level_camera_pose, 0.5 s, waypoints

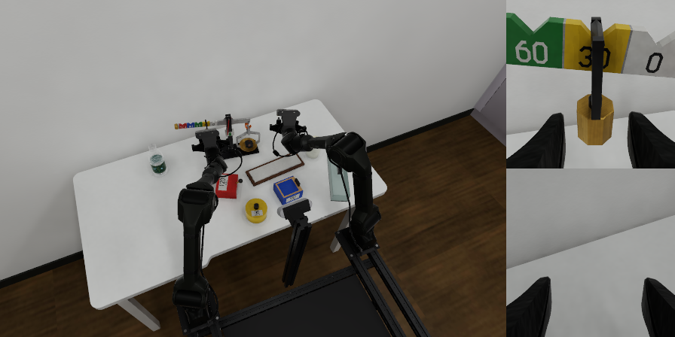R 135 1019 966, -1 42 91, 100 6 -1, 50. L -179 1014 890, -23 24 94, 97 1 24, 35. Camera 1181, 0 81 58, 100 0 0
R534755492499542591600506499050 L455754472477524594597501524035

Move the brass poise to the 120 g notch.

R534755492499542591600506498050 L454756478477526594597500524036
